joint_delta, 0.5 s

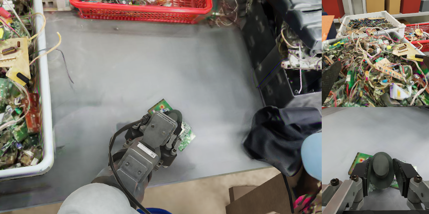R joints -36 79 -25 78 60 3 83, 580 -148 30, 65 -50 -57, -61 -79 0, 32. L joints 77 -78 -30 -116 -13 21 3, 541 212 200, 96 -13 -24, -13 -99 2, 100. Camera 302 -3 772, 38 -16 -91, -7 -99 14

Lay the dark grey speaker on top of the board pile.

R508511502526499477533541
